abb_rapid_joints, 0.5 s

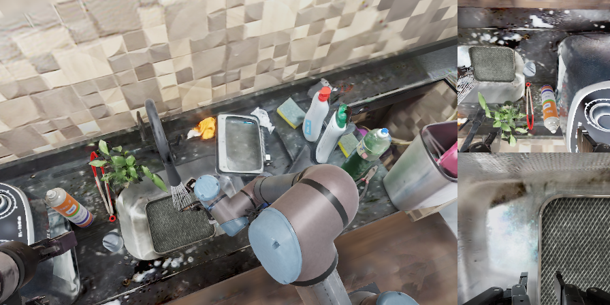R joints 110 -48 110 -162 -94 22, 533 12 -102, 18 -1 -98, 3 100 -1, 34. L joints 73 -127 113 -103 -82 -15, 373 370 421, 48 0 -88, -1 100 0, 87. Camera 116 80 1025, 47 -17 -86, -34 -94 0
T_ROB_R: MoveAbsJ [110.1,-48.0,110.3,-161.6,-93.8,22.0], vmax, fine, tool0;
T_ROB_R: g_MoveTo 33.9;
T_ROB_L: MoveAbsJ [72.8,-126.7,112.9,-103.5,-81.8,-14.9], vmax, fine, tool0;
T_ROB_L: g_MoveTo 87.5;

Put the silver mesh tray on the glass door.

T_ROB_R: MoveAbsJ [110.3,-46.7,110.1,-162.2,-94.2,22.4], vmax, fine, tool0;
T_ROB_R: g_MoveTo 34.0;
